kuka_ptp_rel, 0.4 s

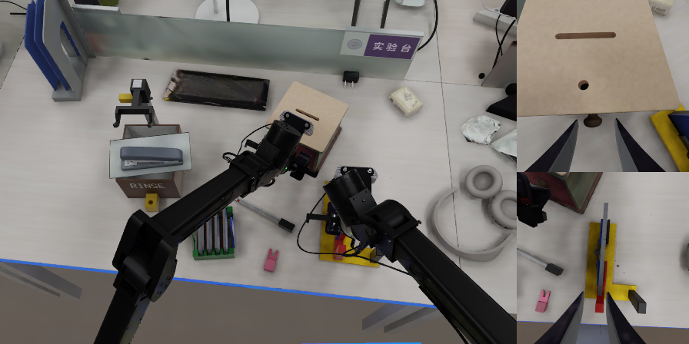R joints 31 82 65 -51 13 34, 301 -175 131, 41 -1 -91, -11 -99 -3, 27. L joints -39 134 111 -24 -7 -7, 485 -74 72, 58 -35 -74, -51 -86 0, 45. Camera 1 0 953, 44 0 -90, -1 -100 -1

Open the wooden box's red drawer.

R: PTP_REL {A1 0.11, A2 0.09, A3 -0.06, A4 0.12, A5 0.10, A6 0.13}
R: GRIP(27.0)
L: PTP_REL {A1 0.09, A2 3.31, A3 3.70, A4 -0.77, A5 0.42, A6 0.08}
L: GRIP(40.0)
